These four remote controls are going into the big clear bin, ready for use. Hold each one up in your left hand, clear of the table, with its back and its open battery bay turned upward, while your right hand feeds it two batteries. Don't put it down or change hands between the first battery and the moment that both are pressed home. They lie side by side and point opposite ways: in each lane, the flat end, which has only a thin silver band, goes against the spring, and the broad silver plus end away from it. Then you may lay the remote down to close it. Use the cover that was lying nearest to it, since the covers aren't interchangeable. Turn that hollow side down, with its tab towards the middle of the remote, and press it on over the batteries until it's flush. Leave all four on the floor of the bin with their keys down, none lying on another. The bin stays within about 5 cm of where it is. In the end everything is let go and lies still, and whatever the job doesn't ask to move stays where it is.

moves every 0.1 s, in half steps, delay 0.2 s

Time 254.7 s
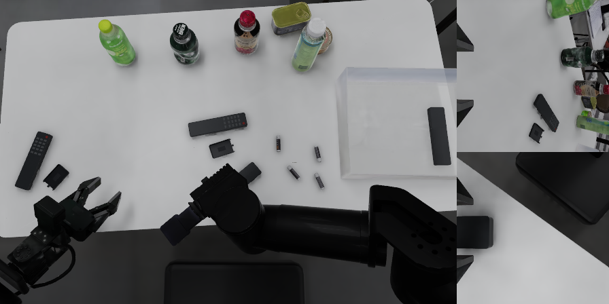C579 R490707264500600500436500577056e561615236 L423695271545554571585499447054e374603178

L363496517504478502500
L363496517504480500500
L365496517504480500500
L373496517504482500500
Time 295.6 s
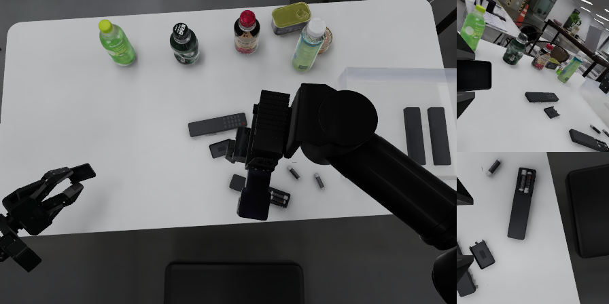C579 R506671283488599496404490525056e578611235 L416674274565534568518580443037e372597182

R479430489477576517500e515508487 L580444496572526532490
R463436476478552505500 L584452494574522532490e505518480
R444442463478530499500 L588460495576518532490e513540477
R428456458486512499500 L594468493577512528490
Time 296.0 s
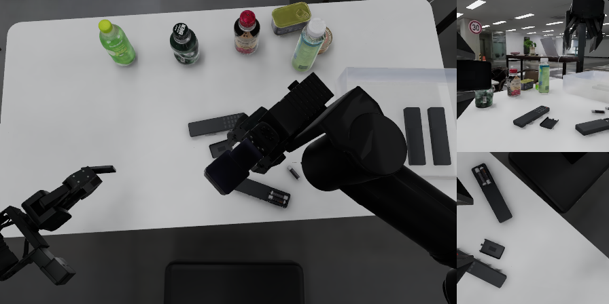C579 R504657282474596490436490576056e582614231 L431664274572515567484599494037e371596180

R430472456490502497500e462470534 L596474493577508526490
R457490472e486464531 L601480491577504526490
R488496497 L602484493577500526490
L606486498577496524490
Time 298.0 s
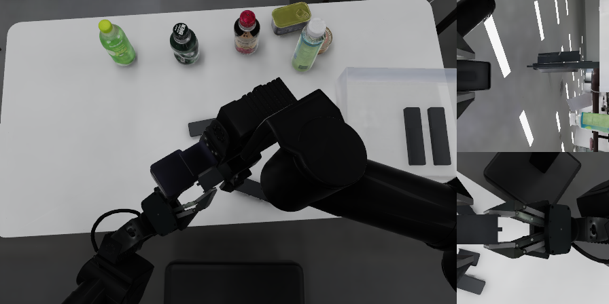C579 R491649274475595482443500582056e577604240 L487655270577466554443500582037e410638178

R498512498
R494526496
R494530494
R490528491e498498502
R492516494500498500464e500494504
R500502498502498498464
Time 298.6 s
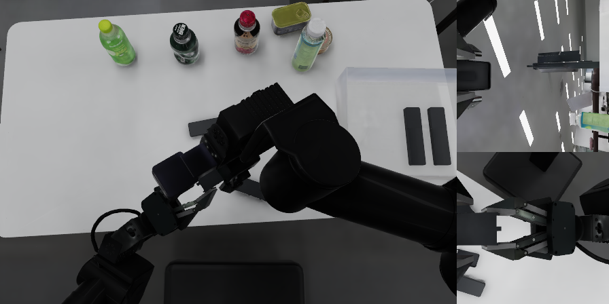C579 R490653273475595482443500582056e577605239 L487655270577466554443500582037e410638178

R500498500502500500476
R500500500500500500484
R498500500500500500484
R498500500500500500484
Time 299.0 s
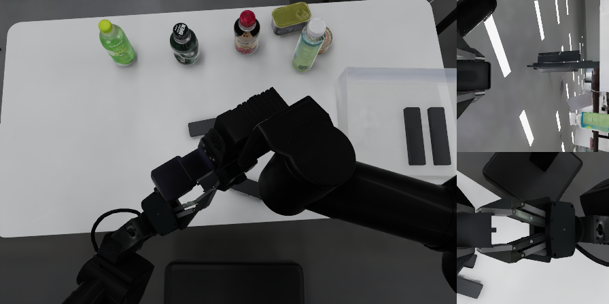C579 R490654273475595483443500582037e577604240 L487655270577466554443500582037e410638178

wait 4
L500500498500500500520
L500500498500500500520
L500500498500500500515
L500500498500500500505
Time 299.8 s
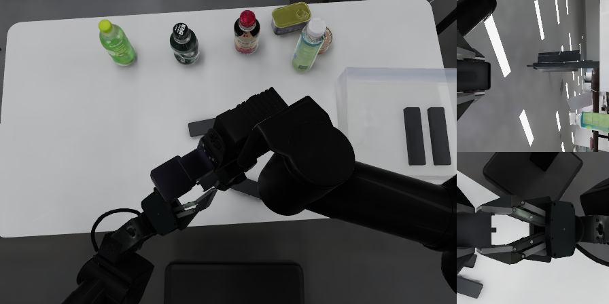C579 R489654273475595483443500582037e577604240 L487655270577466554443500582046e410638178

hold
hold
hold
L479500487492500498500
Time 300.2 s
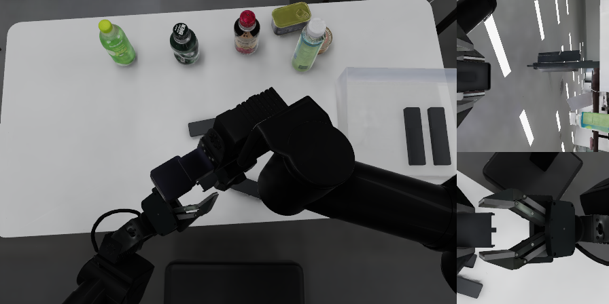C579 R489654273475595483443500582037e577604240 L487655270577466554443500582056e409637178

L455498472484500495500
R528528493502516496490 L446506467461500488500
R555558489504532492490 L447512473443500479500
R583588478505554482490 L451516471433500470500
R594600473505568476490 L451520475428496466500
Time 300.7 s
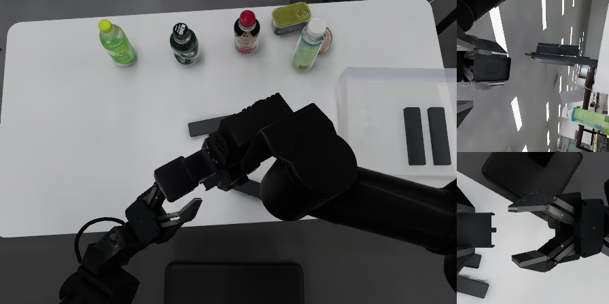C579 R493657273475596487450499587037e579606238 L477655267573471562442522579056e400632172

R594606463501574476490 L455522480428492460500
R594606465499576476490 L455522488430490458500
R590604465495568478490 L456524494434486455500
R586604466491560482490 L454522496438482453500
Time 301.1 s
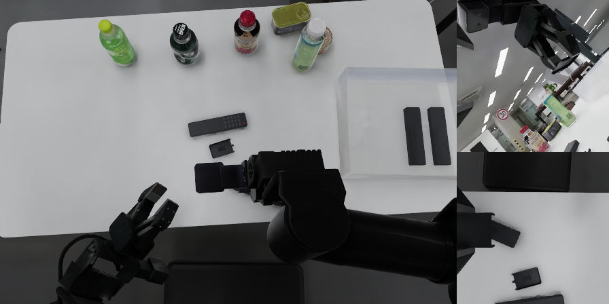C579 R513677270489599502501499600037e582616229 L467659264563488576453573550056e387620166

R574616464491544487490e466598386 L454526496442478451500
R562626459490526491490e476576393 L452524498446476451500
R530594466490508499490 L456524498456480456500
R507556488 L458520500466482464500
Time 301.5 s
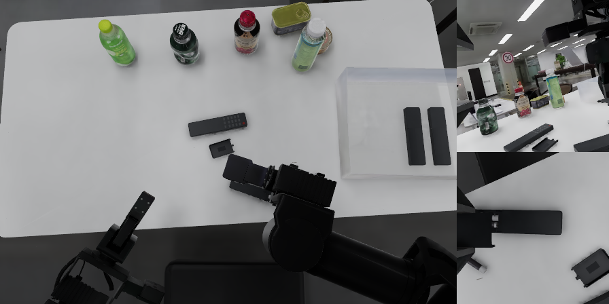C579 R529699266501600502534498594037e577632213 L455665264548508588487599498056e382613163

R500526498 L474512501481490481500e499494484
R500508496 L494500500e505502488
hold
hold
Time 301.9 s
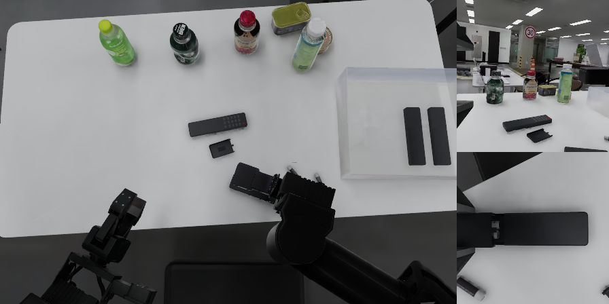C579 R530706264500600500535500594037e575636206 L450667264543514589504598483056e380610161

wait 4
R492504502
R486508503
R488508503
R496506502
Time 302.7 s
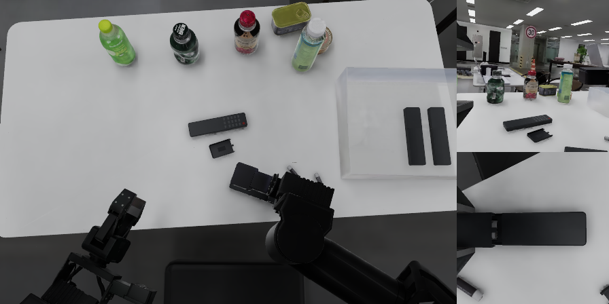C579 R528707265500600500534500594037e574637205 L450668264543514589504598483056e381610160

R500506502e487508487
R500506500e485510483
R498510494
R502508492
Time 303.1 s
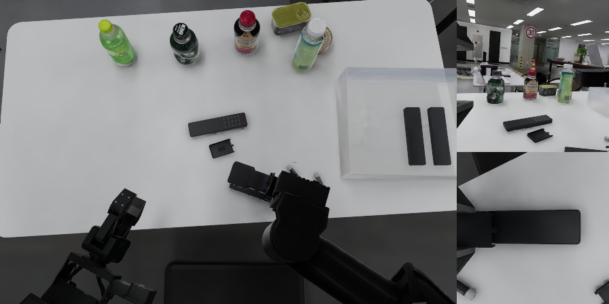C579 R528708266500600501534499594037e572638205 L450668264543514589504598483056e381610160

R505506490
R504508492
R506510494
R504508494
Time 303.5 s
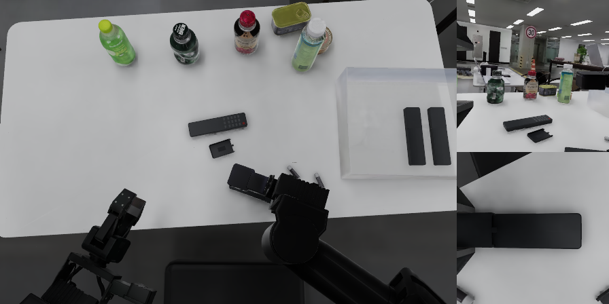C579 R527709264499600500534500594037e571639203 L450668264543514589504598483056e381610160

R504506496
hold
hold
hold
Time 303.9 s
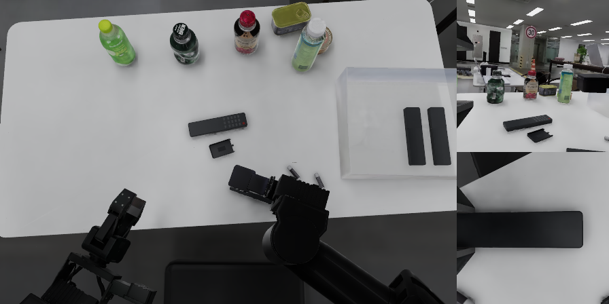C579 R528710264500600500534500594037e571639202 L450668264543514589504598483056e381610160

R500500500500500498514
R500500502500500498508
R496494502500500500513
R490486503500500500507
R490484503500500500507
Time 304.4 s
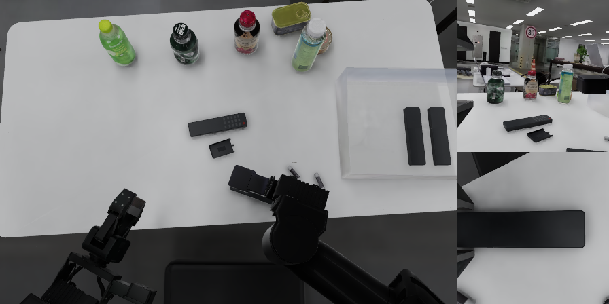C579 R528710264500600500534500594046e571639203 L450668264543514589504598483056e381610160

R490484505e492502500
R494488504e492502496
R494498500
hold
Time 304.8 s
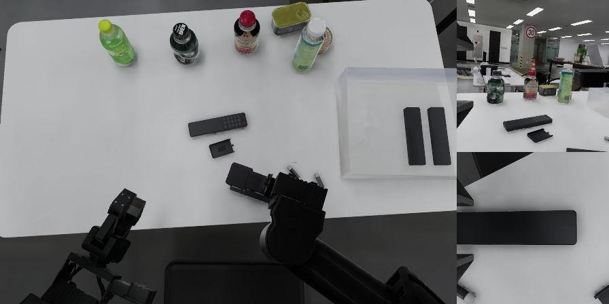C579 R527707265501600500534500594054e570639203 L450668264543514589504598483056e381610160

hold
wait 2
R482500505507500518500
R465500512514500537500
R466502508516502547500
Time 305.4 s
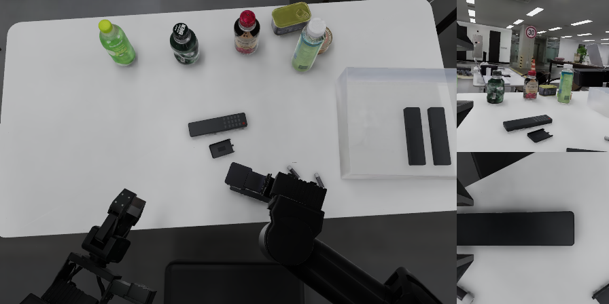C579 R525707265498600501534500594054e569639201 L450668264543514589504598483056e381610160

R470502506515502549500
R474506507514502545500
R476510507512502539500
R480512505507504520500
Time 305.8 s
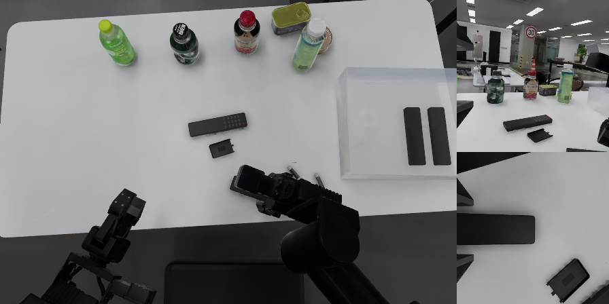C579 R517707268465593513533500594054e571642189 L450668264543514589504598483056e381610160

R488514503502504506500
R488506503500500502466e507498512
R498502502500500500466e513496513
R504500504502498498478
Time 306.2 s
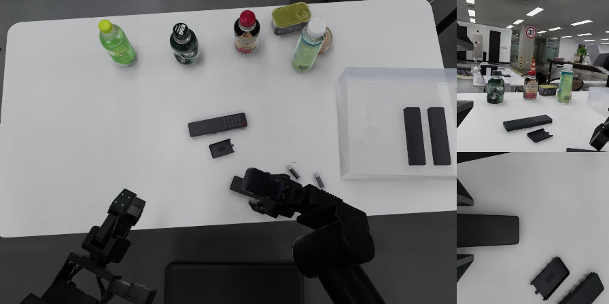C579 R512709269452586517535501594043e571643184 L450668264543514589504598483056e381610160

R502500502500500498484
R502500502500500498483
R502500502500500500483
hold
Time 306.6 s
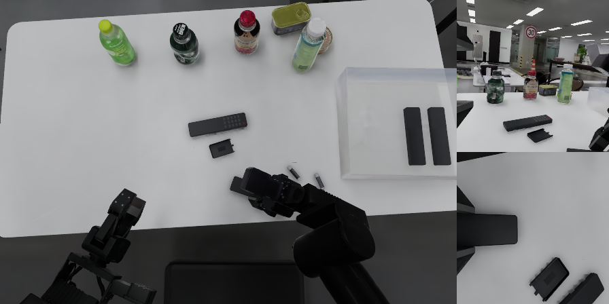C579 R512709270453587517534500594038e572643185 L450668264543514589504598483056e381610160

hold
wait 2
R520468509504500500490 L515516527483508487500
R535436516508500502490 L529534552463518476500
R553406525518516507490 L534530580447522471500
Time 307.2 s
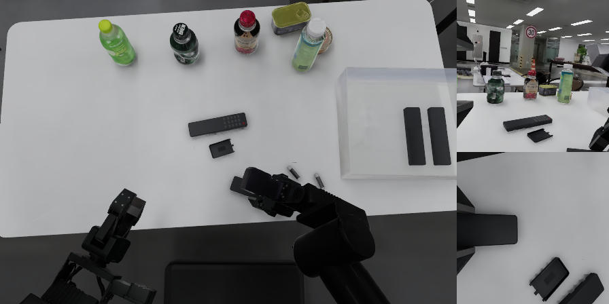C579 R513708270453586517534500594038e573643184 L451669264544516588506598479056e381611162

R563392527524530509490 L535532590434524467500
R581400530518542509490 L535524596429518472500
R594414537510548507490 L535526598425514482500
R606440546506554506490 L545526602420508492500
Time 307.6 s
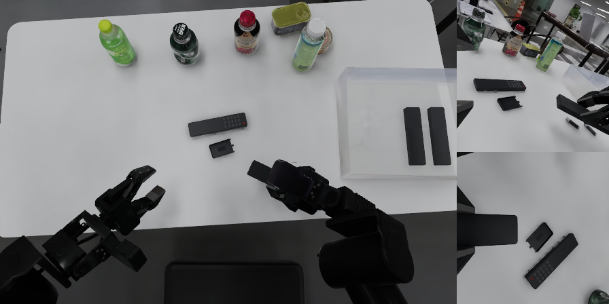C579 R525689276453581535548490587038e577642179 L458680276563543565518573434056e384617176

R613462552504558506490 L548530609420502502500
R623486552500560506490e479506517 L558524611433496509500
R623492556502560506490e476504529 L558524615447494517500
R627494557502560506490 L553520599469496512500
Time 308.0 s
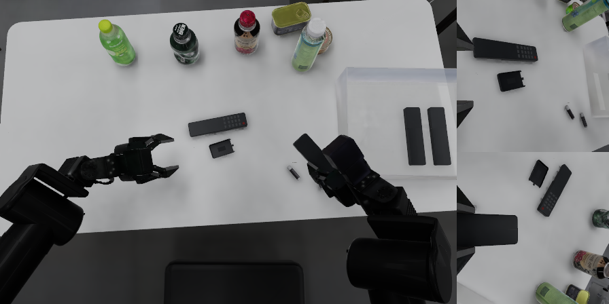C579 R548679285469579553578490561038e574643177 L465692292566570525517518403056e399625200

R623496556502558508490 L547512589492498504500
R623496556502552506490 L522510547
R623498556502548506490 L507500516
R613526554500536504490e507486560 L500496504
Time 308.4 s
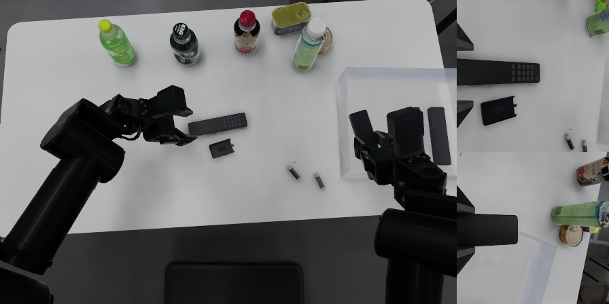C579 R575679297491578562597492523038e568643185 L474698309561578512519500402056e419624223

R602556549498526504490e525482553
R571588528486514505490
R533608512478504509490
R508592506480500507490
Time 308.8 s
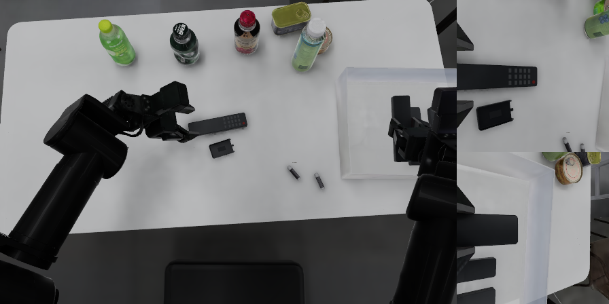C579 R597687306504579561600495500038e569641197 L475698310561578512519500402056e421623225

R504570502486500503490
R498546506494498504490e521488517
R498536502e522492507
R504516500
